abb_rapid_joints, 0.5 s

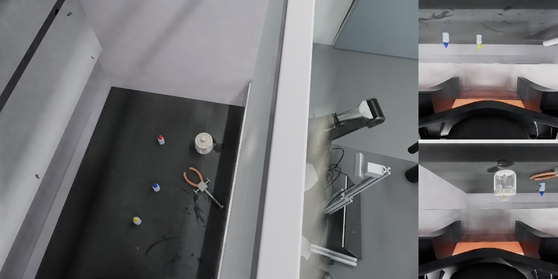R joints 22 53 -27 83 -17 -76, 304 -246 158, 95 6 -30, -6 100 1, 86. L joints -19 46 -22 -84 -19 77, 285 272 158, 96 1 -27, -1 100 -1, 86. Camera 352 386 1295, 10 -42 -90, -97 -23 0
T_ROB_R: MoveAbsJ [22.1,53.2,-26.6,83.1,-16.6,-76.1], vmax, fine, tool0;
T_ROB_R: g_MoveTo 85.8;
T_ROB_L: MoveAbsJ [-18.7,46.4,-22.3,-84.5,-19.2,77.3], vmax, fine, tool0;
T_ROB_L: g_MoveTo 85.8;

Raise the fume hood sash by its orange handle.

T_ROB_R: MoveAbsJ [22.5,50.9,-32.7,82.8,-18.7,-78.4], vmax, fine, tool0;
T_ROB_L: MoveAbsJ [-19.7,44.3,-28.6,-84.5,-22.3,80.5], vmax, fine, tool0;
